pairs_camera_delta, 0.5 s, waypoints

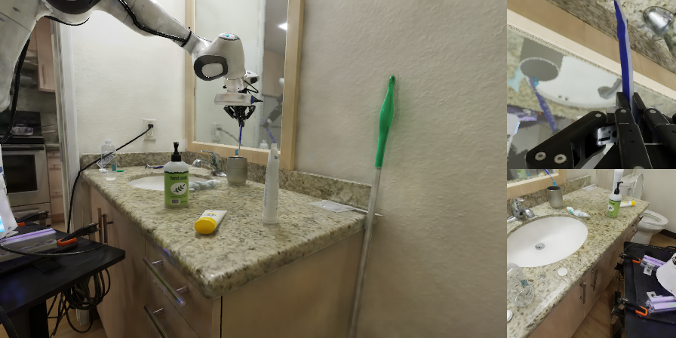R -49 -190 1071, 8 70 71, -97 -10 21, 9. Camera 221, 4 -99 -15

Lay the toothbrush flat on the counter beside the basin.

position x=-2 y=-13 z=+5 rotation rx=+1.0 ry=-0.3 rz=+0.1 grip=-9
